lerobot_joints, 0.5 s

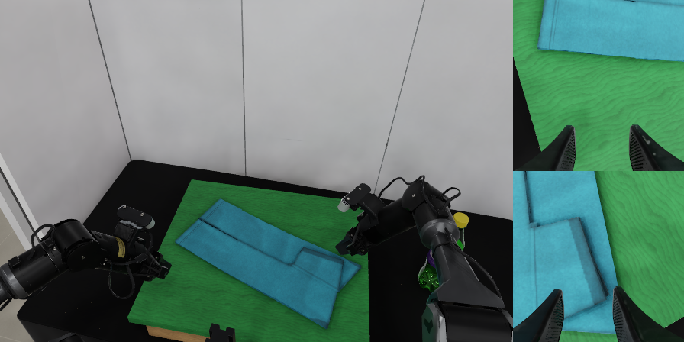R joints 3 88 -74 32 70 -63, 316 -175 193, 16 52 -84, 86 -49 -14, 35. L joints -36 45 -45 4 58 -18, 179 197 203, 49 -30 -82, -35 -93 14, 37. Camera -265 -93 877, 74 15 -66, 19 -98 0
{"right_j1.pos": 2.9, "right_j2.pos": 87.6, "right_j3.pos": -73.6, "right_j4.pos": 32.2, "right_j5.pos": 70.4, "right_j6.pos": -63.1, "right_grip.pos": 35, "left_j1.pos": -36.4, "left_j2.pos": 44.6, "left_j3.pos": -44.8, "left_j4.pos": 4.4, "left_j5.pos": 58.3, "left_j6.pos": -18.4, "left_grip.pos": 37}

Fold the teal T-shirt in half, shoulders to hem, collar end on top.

{"right_j1.pos": -5.2, "right_j2.pos": 70.2, "right_j3.pos": -66.6, "right_j4.pos": 17.2, "right_j5.pos": 70.4, "right_j6.pos": -33.6, "right_grip.pos": 36, "left_j1.pos": -56.2, "left_j2.pos": 76.8, "left_j3.pos": -63.8, "left_j4.pos": 13.5, "left_j5.pos": 52.6, "left_j6.pos": -31.7, "left_grip.pos": 36}
